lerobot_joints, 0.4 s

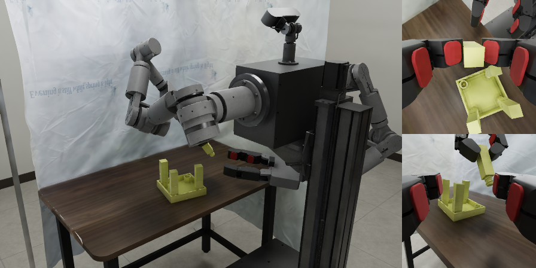R joints 71 -71 -144 -83 23 -44 -31, 235 31 146, 77 63 11, 62 -78 12, 106. L joints -150 -95 122 -84 -74 116 56, 353 67 213, -28 -50 -82, -79 60 -10, 3. Camera -774 1028 784, 72 -60 -34, -64 -77 0
{"right_j1.pos": 70.6, "right_j2.pos": -70.6, "right_j3.pos": -143.7, "right_j4.pos": -82.9, "right_j5.pos": 22.5, "right_j6.pos": -43.9, "right_j7.pos": -30.6, "right_grip.pos": 100, "left_j1.pos": -150.2, "left_j2.pos": -94.6, "left_j3.pos": 121.6, "left_j4.pos": -83.8, "left_j5.pos": -73.6, "left_j6.pos": 115.9, "left_j7.pos": 55.9, "left_grip.pos": 3}

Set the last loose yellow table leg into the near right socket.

{"right_j1.pos": 67.1, "right_j2.pos": -80.4, "right_j3.pos": -142.4, "right_j4.pos": -75.4, "right_j5.pos": 25.4, "right_j6.pos": -39.2, "right_j7.pos": -31.8, "right_grip.pos": 100, "left_j1.pos": -153.0, "left_j2.pos": -100.3, "left_j3.pos": 129.1, "left_j4.pos": -77.4, "left_j5.pos": -65.5, "left_j6.pos": 114.2, "left_j7.pos": 32.8, "left_grip.pos": 0}
